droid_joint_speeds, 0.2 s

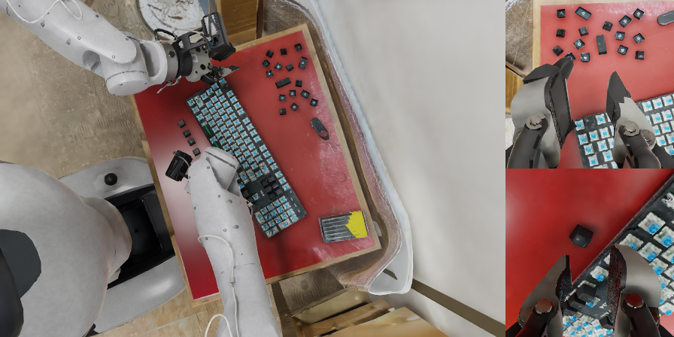R joints -2 -82 -22 -87 -32 -41 60, 329 22 52, 0 0 -100, 76 65 0, 27. L joints 32 -17 -13 -127 8 45 -12, 460 248 212, 82 -11 -57, -12 -99 1, 23. Camera 383 -48 1068, 3 7 -100, 92 -40 0

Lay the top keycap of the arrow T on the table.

[0.05, 0.03, -0.11, -0.07, -1.66, -1.16, -1.31, 0.77, 0.00, 0.00, 0.00, 0.00, 0.00, 0.00, 0.00, 0.81]
